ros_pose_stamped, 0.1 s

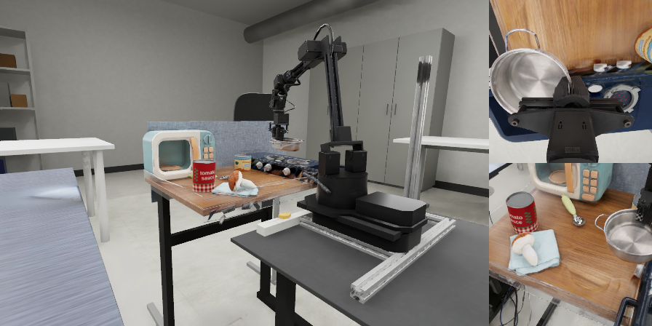R 332 -122 132, 2 -1 -100, 100 -9 2, 7. Camera -323 506 208, 79 -59 -17, -60 -80 1
pose: {position: {x: 0.3315, y: -0.1221, z: 0.1325}, orientation: {x: 0.739, y: 0.674, z: 0.006, w: 0.010}}
gripper: {position: 0.0067}

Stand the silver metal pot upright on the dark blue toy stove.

pose: {position: {x: 0.3541, y: -0.1869, z: 0.1341}, orientation: {x: 0.751, y: 0.661, z: 0.004, w: 0.005}}
gripper: {position: 0.0000}
